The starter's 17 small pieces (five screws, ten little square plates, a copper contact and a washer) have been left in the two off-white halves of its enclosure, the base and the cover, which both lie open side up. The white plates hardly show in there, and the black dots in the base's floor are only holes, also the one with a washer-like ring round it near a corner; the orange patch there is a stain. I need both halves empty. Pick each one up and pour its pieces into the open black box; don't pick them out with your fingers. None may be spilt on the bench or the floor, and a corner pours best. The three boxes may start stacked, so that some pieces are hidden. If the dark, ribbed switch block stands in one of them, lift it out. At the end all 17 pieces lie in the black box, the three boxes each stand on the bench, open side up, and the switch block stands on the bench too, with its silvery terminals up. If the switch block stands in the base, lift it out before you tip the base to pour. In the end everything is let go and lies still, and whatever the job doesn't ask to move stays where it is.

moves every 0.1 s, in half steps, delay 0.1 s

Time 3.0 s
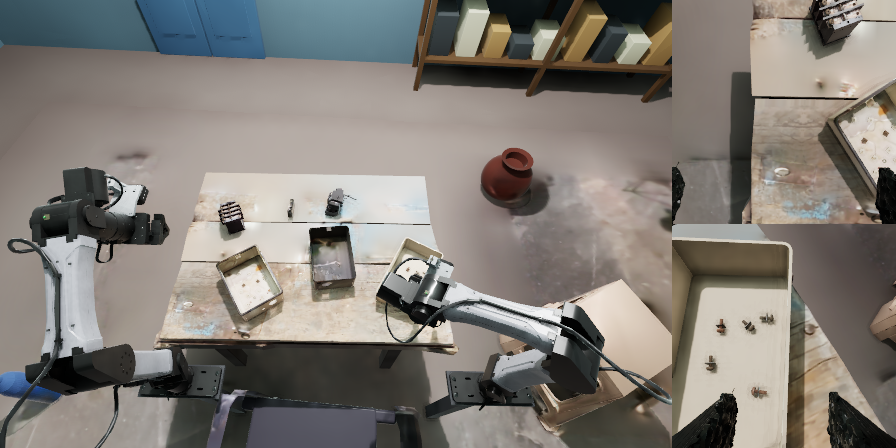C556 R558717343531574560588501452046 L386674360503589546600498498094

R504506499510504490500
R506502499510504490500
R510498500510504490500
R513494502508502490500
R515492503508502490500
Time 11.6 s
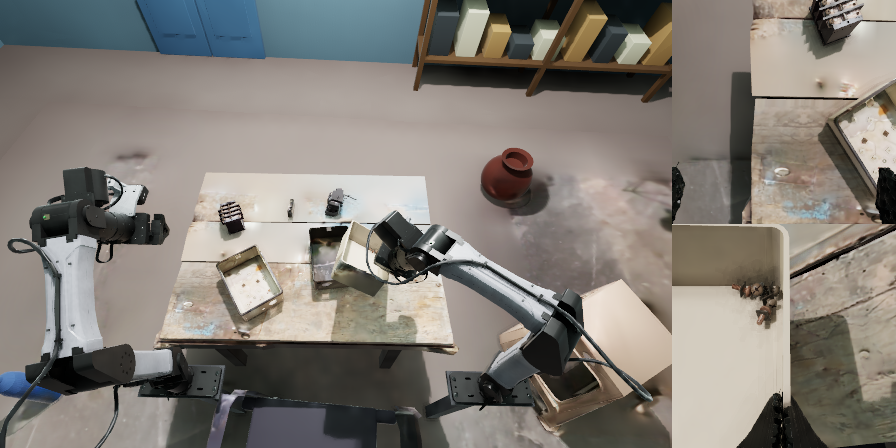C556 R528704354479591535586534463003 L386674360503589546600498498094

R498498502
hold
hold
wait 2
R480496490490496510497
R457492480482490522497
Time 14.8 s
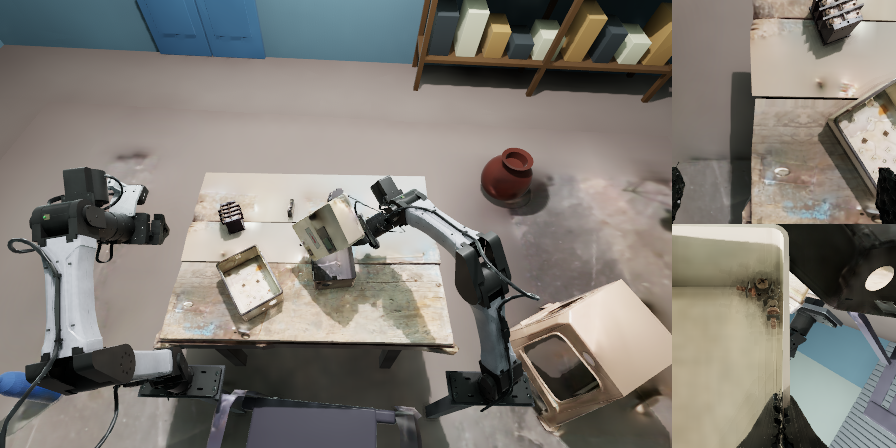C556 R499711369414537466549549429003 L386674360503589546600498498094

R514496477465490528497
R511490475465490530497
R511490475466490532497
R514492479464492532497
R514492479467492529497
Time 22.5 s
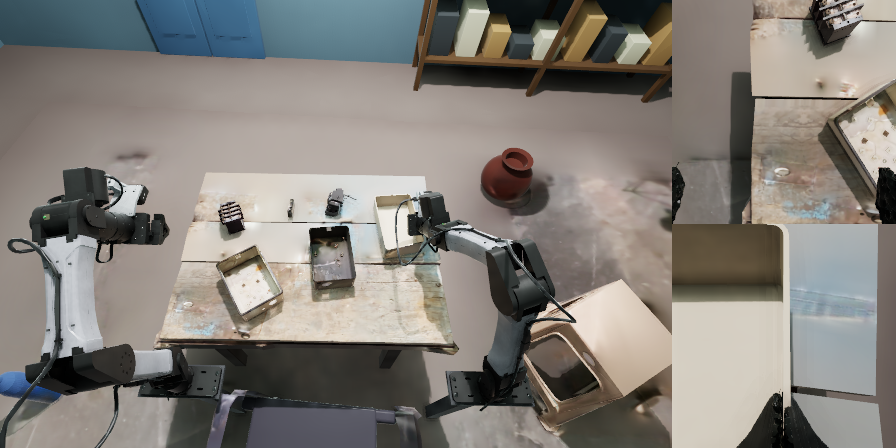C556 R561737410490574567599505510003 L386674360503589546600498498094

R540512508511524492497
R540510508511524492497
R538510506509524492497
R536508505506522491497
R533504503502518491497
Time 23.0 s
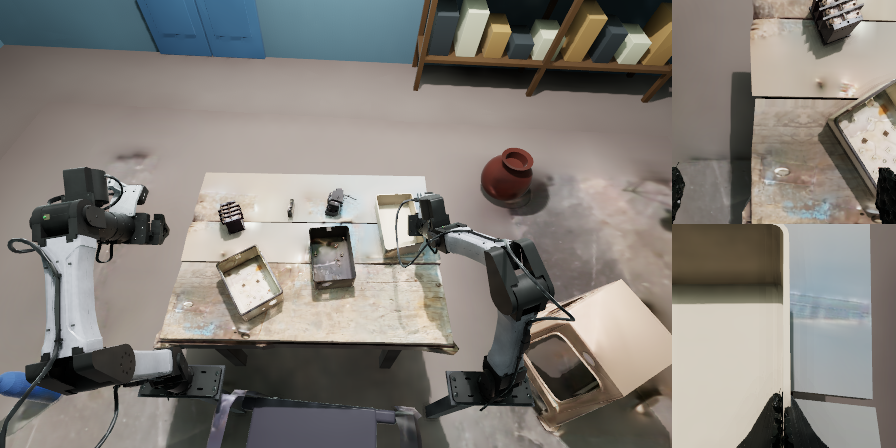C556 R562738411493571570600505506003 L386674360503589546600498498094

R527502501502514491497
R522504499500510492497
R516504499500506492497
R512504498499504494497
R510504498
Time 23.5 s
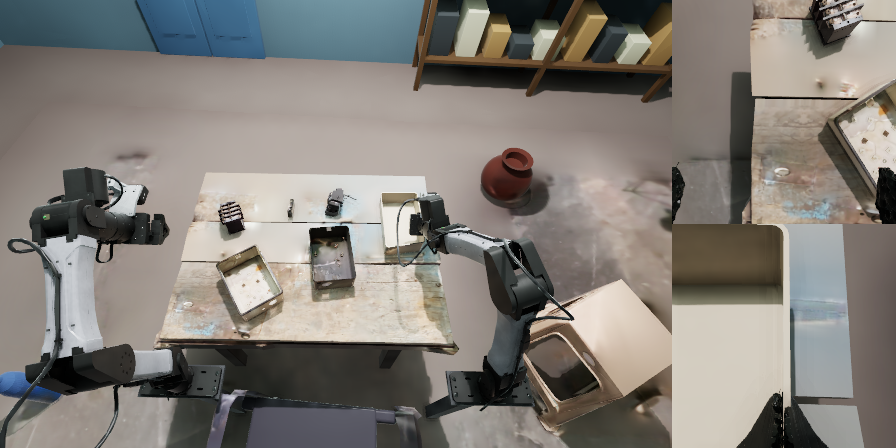C556 R565737411499570571600502500003 L386674360503589546600498498094

R505504497
R504504497
R502502498
R502502498
R502504498
R502502498
R502502498
R502502498
R502502498
R502502498
R502502498
R502502498498500498537
R502502498498500498537
R500500498500498500525
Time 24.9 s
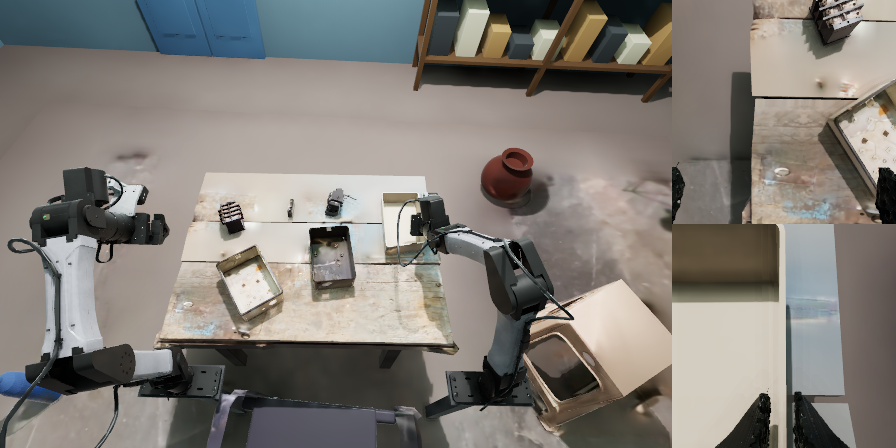C556 R567739410501572570600500498038 L386674360503589546600498498094

R491494504
R489492504505496503500
R489492504505496503500
R491478494505498503500 L499506496500484502460
R492464483505500503500 L500512492501470504460
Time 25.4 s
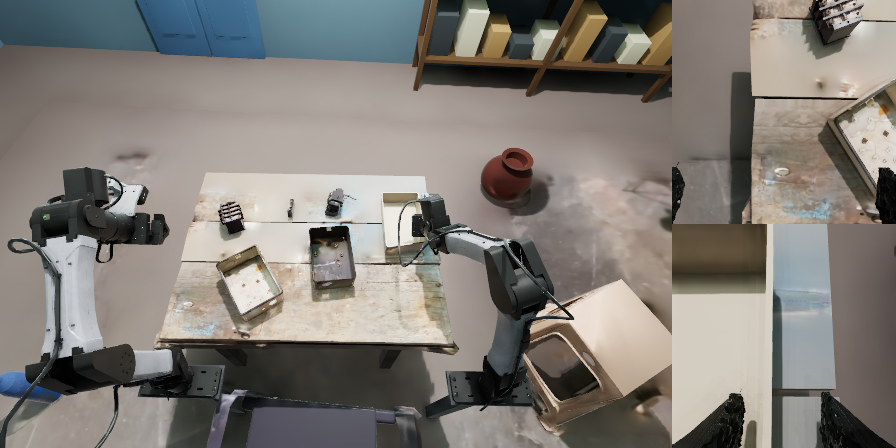C556 R567739410502572569600499498039 L386674360503589546600498498075

R490442463 L508516488503464505470
R490416449507498503500 L516510487507464507490
R488392439509498504500 L516504487511466506495
R491388438505496505500 L516506489513468505500
R501402434499496504500 L518512490513468505500
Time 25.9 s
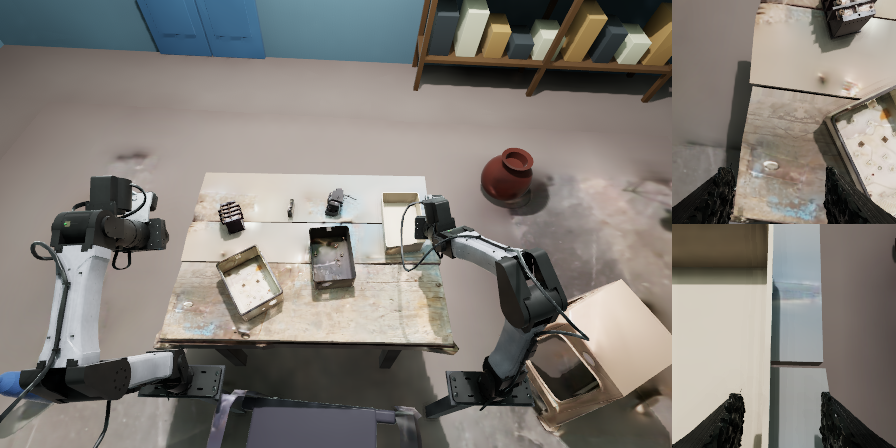C556 R567728403500571571600500500039 L392679357494589545599500513046

R510416429493494504500 L523514491516470507500
R506446442490494502500 L511504496513474505500
R515450442488494502500 L507502496515474505500
R523448442486492503500 L510504498515474505500
R532430436489492504500 L521514492515476505500
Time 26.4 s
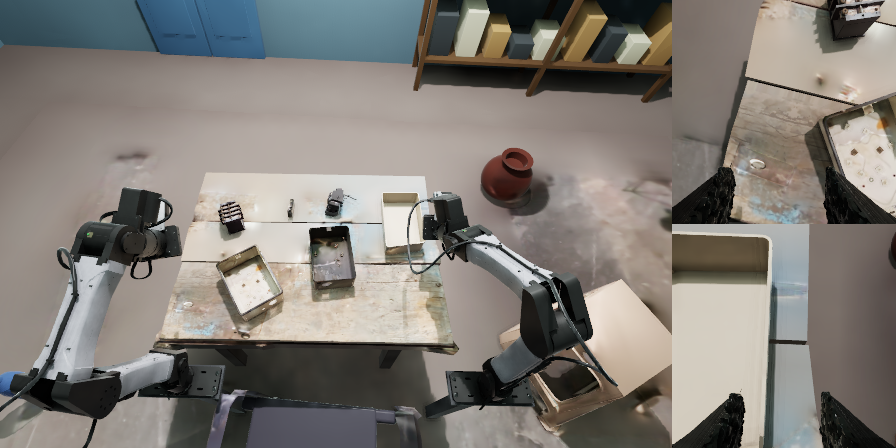C556 R570718393499575567600499501039 L398683355487587547598503522046

R525428454495494505500 L511506494515480503500
R526420456497492505500 L507506494515478503500
R525420454495492505500 L509506494517476503500
R538414445491492506500 L518514490517478503500
R526422456495492505500 L509508494515480503500
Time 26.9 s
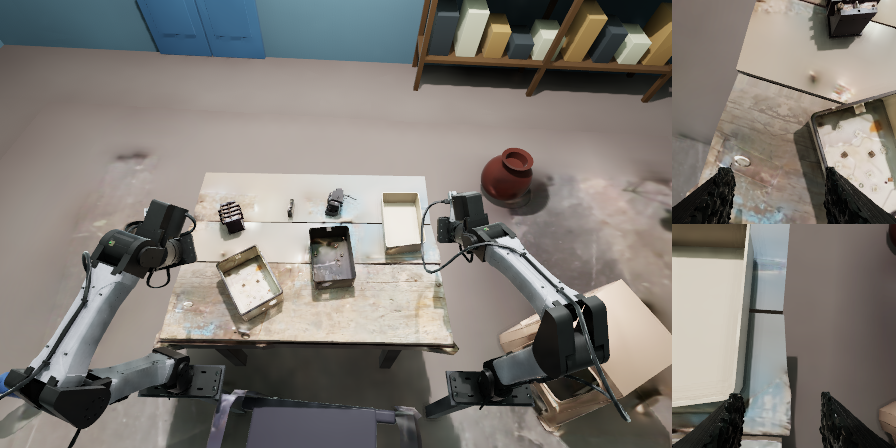C556 R578709386499579562600500502039 L404688353483586549596503527046

R525424452495492505500 L505506495517478503500
R527430443493490504500 L509506494517478503500
R538422435491492506500 L516514489517478503500
R526428448497492505500 L507508493515480503500
R523426444497492505500 L503510493515480503500
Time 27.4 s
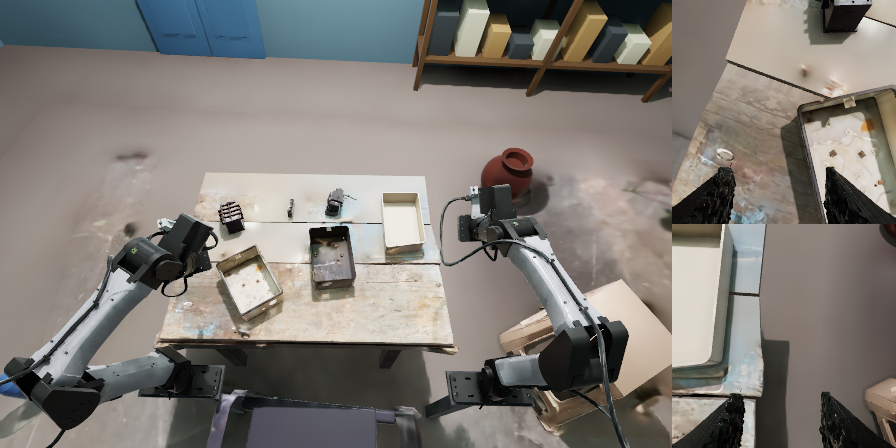C556 R587698379499581558600500502039 L410692350480583551594502533046

R524432438495492505500 L505512493517480503500
R537424433493494506500 L512518489517480503500
R527432441497494505500 L507510493515482503500
R524432438495494505500 L503510493515480503500
R524436430493494506500 L505514493515480505500
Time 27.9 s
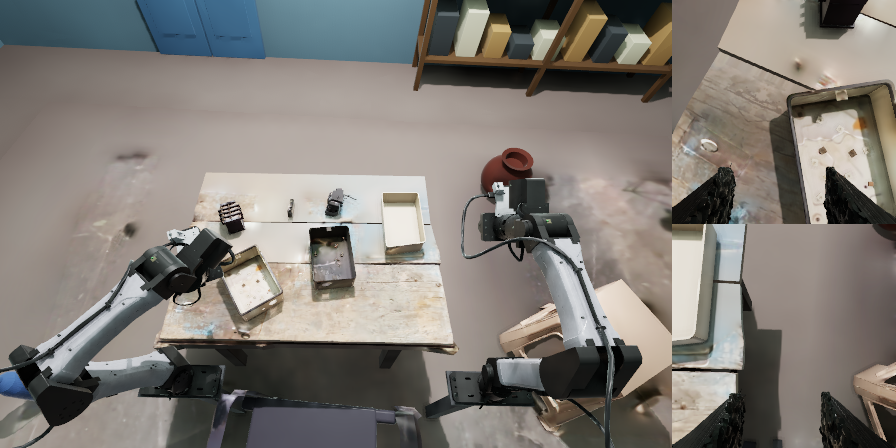C556 R595689372499584554600500502039 L414695348477581554592499539046

R536430425493498506500 L510524490513482505500
R523440434495498505500 L505520493511484506500
R518442429495496505500 L503520493512484508500
R519442425493498507500 L504520491512484508500
R530434418493500507500 L510526488512486510500
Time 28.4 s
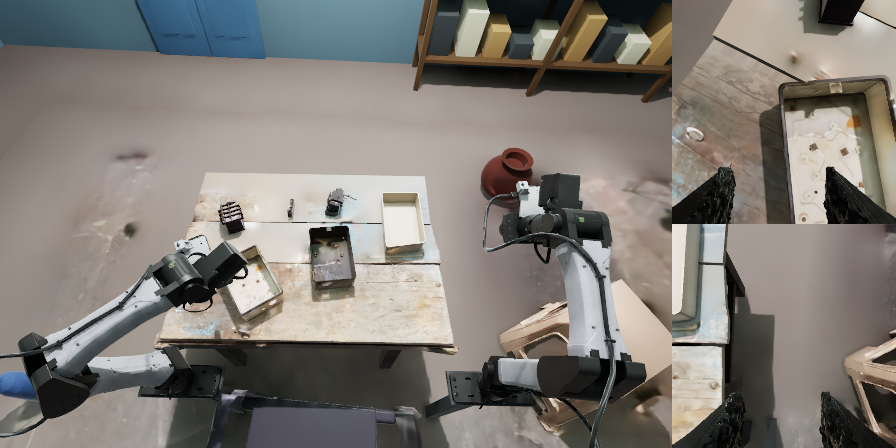C556 R605680363501587550600500498039 L419700345475579556590498543046

R516444429495498507500 L502520491510486510500
R495466448495494507500 L505526487513486512500
R478488464495492507500 L510532482515486511500
R478490474499492506500 L505526485513490512500
R482486481501494506500 L501526485513488514500
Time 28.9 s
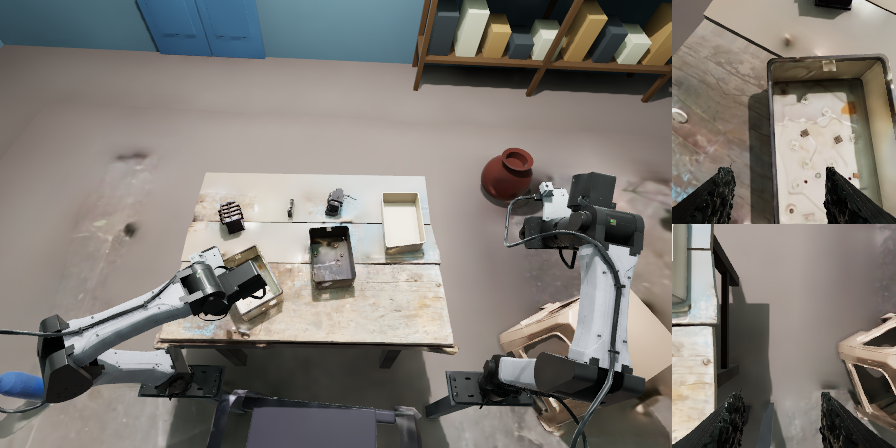C556 R609674357501588547600500497039 L425708341472577557589499546046

R482486483503496505500 L498520488515486511500
R483484485504496507500 L501524485513490514500
R485484487505496505500 L490516490511490514500
R490484490505498503500 L486510493513492514500
R494488493 L487506495511492514500
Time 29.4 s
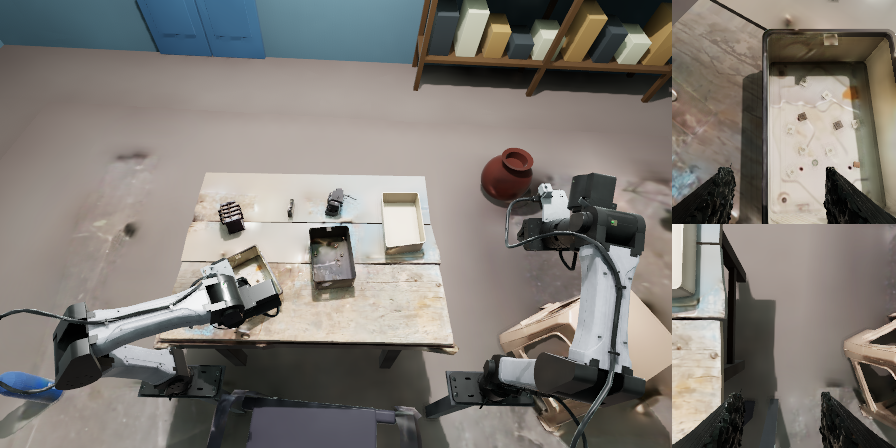C556 R607674355498588547600503499039 L429712339469575558586497550046

R497492496 L486508493511494516500
L486508493509496516500
L484506493510496518500
L482504493510496518500
L482504493510496518500
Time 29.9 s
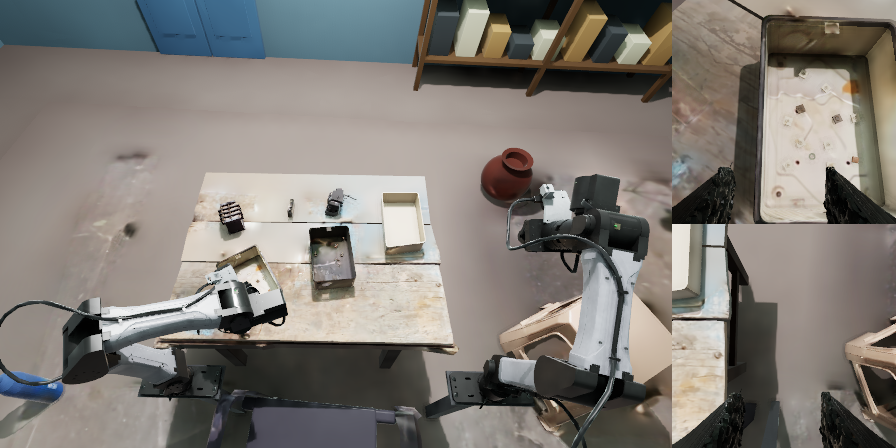C556 R607672354498588548600503499039 L431716337467574559585497553046

L479500496510498518500
L475496499508500519500
L472492502508500519500
L472490502508500517500
L474490501506500517500
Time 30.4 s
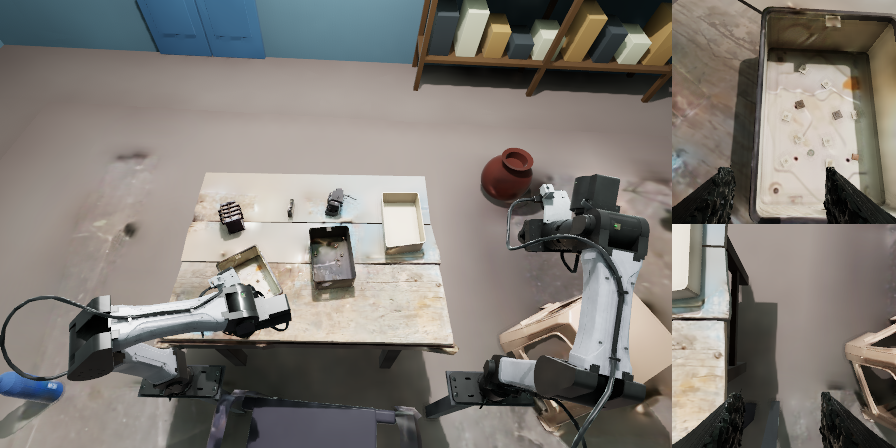C556 R607672354498588548600503499039 L432717337466573559584496554046

L474490501506500519500
L476492501506502517500
L477494499503502516500
L483494497500500510500
L491494498
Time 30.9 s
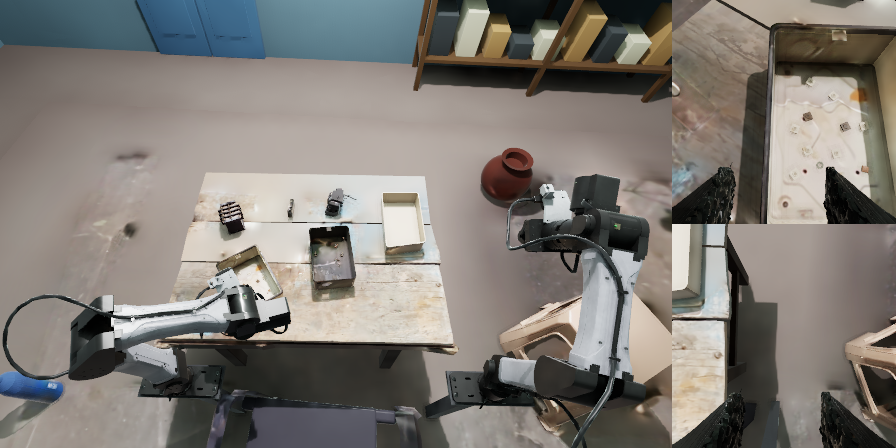C556 R607672354498588548600503499039 L429716337461569562585500553046

L496498499
hold
hold
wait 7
L496514509497508505500
L490528518494516511500
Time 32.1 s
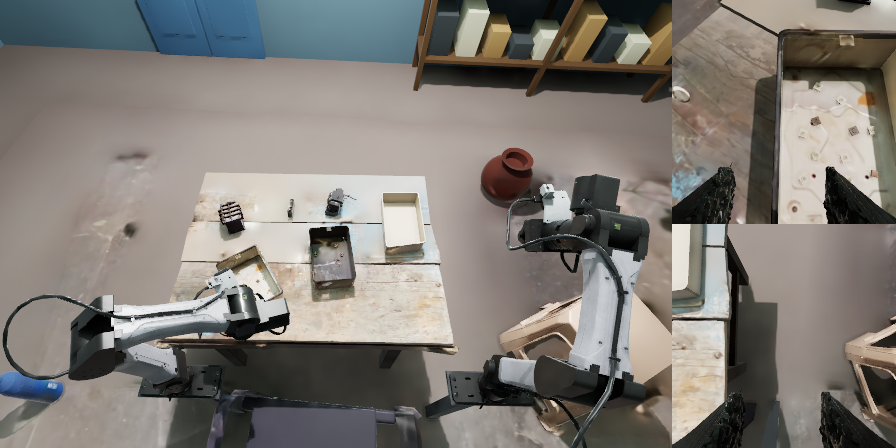C556 R607672354498588548600503499039 L428716337460568561585502553046

L480552531495514507500
L472566543498508500500
L486552540503506493500
L499542543507504486500
L505536546511504483500
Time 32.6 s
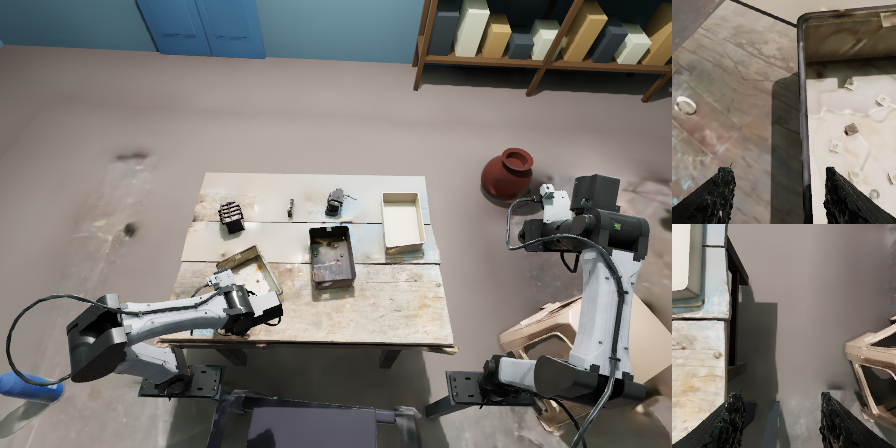C556 R607672354498588548600503499039 L422727341457569558586512550046

L499536545513502483500
L502528540513502485500
L508520537514502487500
L509514535514502487500
L504514530512502489500
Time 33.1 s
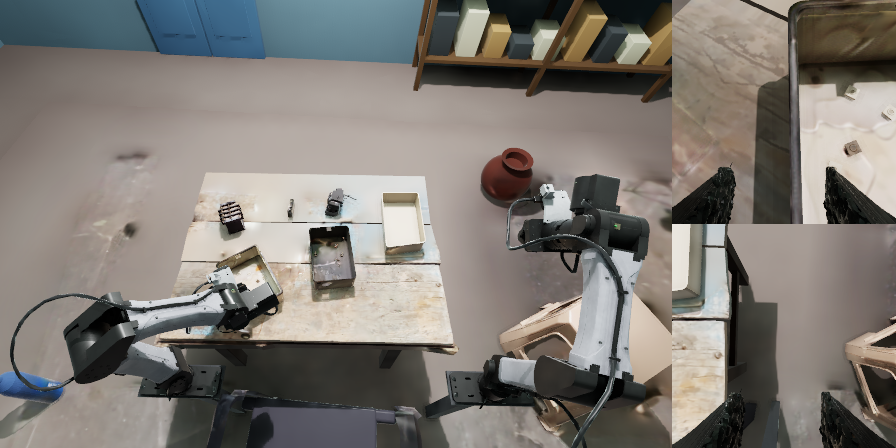C556 R607672354498588548600503499039 L420733346459570559586507551046

L501514526509500492500
L501512524509500492500
L503514524509500492500
L500518520507500494500
L499514516507500494500
